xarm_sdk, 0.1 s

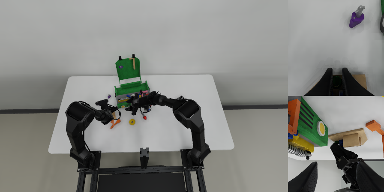R 311 86 105, 10 76 -65, -99 13 0, 48. L 332 238 29, 63 21 -75, 33 -94 1, 9. Camera -126 -9 991, 50 -1 -87, -2 -100 1
right.set_servo_cartesian([310.8, 85.6, 105.0, -179.8, 49.8, -97.5])
right.set_gripper_position(407)
left.set_servo_cartesian([332.5, 238.5, 29.5, 179.3, -41.7, 19.6])
left.set_gripper_position(78)

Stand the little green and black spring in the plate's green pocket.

right.set_servo_cartesian([310.7, 85.6, 105.0, -179.9, 49.8, -97.5])
right.set_gripper_position(423)
left.set_servo_cartesian([333.5, 238.2, 34.7, 176.0, -37.4, 21.8])
left.set_gripper_position(0)
